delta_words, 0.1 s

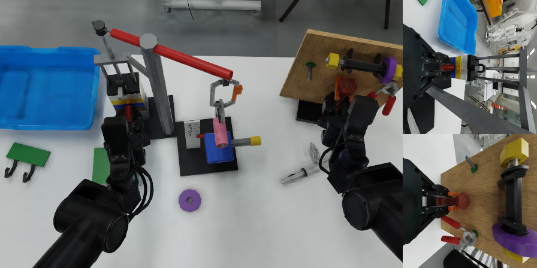R 337 891 407, 18 51 84, 98 0 -21, 23. L -179 906 373, -9 50 86, 99 0 10, 18. Camera 1012, 0 94 33, 100 0 0

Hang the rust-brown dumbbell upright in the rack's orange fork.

R right 0 tipaway 0 open 13 L up 2 away 3 tipaway 0 open 13
